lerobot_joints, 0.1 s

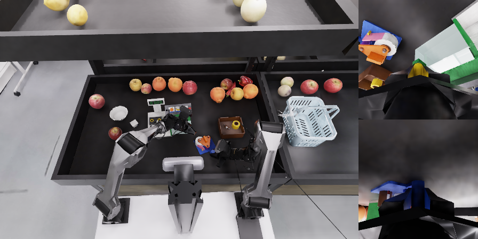R joints -9 129 -31 -70 -50 -2, 288 -181 31, 36 67 -65, -88 48 2, 21. L joints -40 129 -89 -3 28 2, 409 -43 121, 37 -32 -87, 63 77 -2, 17. Camera -160 -4 1084, 54 0 -84, -3 -100 -2
{"right_j1.pos": -9.0, "right_j2.pos": 129.1, "right_j3.pos": -30.8, "right_j4.pos": -69.8, "right_j5.pos": -50.3, "right_j6.pos": -1.6, "right_grip.pos": 24, "left_j1.pos": -39.7, "left_j2.pos": 128.8, "left_j3.pos": -89.4, "left_j4.pos": -3.1, "left_j5.pos": 28.0, "left_j6.pos": 2.2, "left_grip.pos": 20}

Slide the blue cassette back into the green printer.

{"right_j1.pos": -9.0, "right_j2.pos": 129.1, "right_j3.pos": -30.8, "right_j4.pos": -69.8, "right_j5.pos": -50.3, "right_j6.pos": -1.6, "right_grip.pos": 0, "left_j1.pos": -41.3, "left_j2.pos": 123.7, "left_j3.pos": -79.9, "left_j4.pos": -2.1, "left_j5.pos": 24.0, "left_j6.pos": 0.4, "left_grip.pos": 16}
